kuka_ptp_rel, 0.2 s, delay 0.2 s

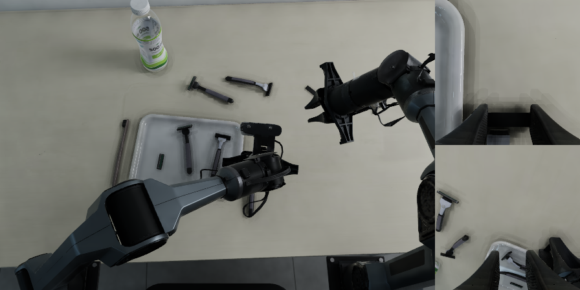R joints -3 100 -66 32 60 57, 342 -222 133, 13 44 -89, -95 -19 -23, 24. L joints -64 132 -95 22 48 -71, 268 -108 18, 38 -4 -93, -13 -99 0, 37. Camera -6 -13 863, 36 0 -93, -2 -100 -1

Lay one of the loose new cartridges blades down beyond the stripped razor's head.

L: GRIP(0.0)
